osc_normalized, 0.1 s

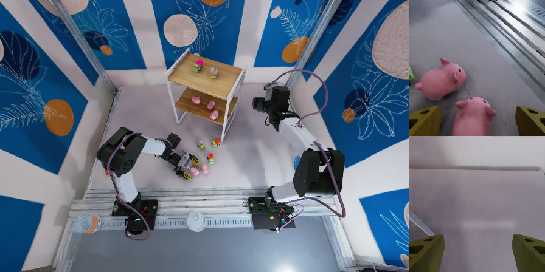R 456 -306 212, 86 1 -51, 1 -100 0, 57. L 164 44 27, -42 -81 -42, -89 45 2, 61. Camera -110 -12 850, 50 0 -87, -2 -100 -1

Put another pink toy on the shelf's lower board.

[0.000, 0.000, 0.000, 0.000, 0.000, 0.000, -0.23, -0.001, 0.005, 0.005, 0.004, 0.011, 0.000, -0.19]
